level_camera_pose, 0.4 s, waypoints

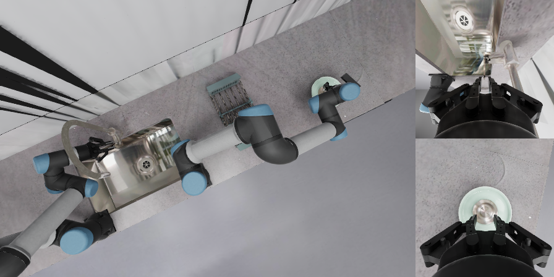R 674 1109 355, 27 92 28, 71 0 -70, 44. L -504 1038 56, 64 70 30, -43 0 90, 18. Camera 1422, -1 100 9, 100 1 0
R669777339527592528571500430044 L374760264564570530457500590018

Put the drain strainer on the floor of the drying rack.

R669777339527592528570500429044 L366749259564571530457500590084
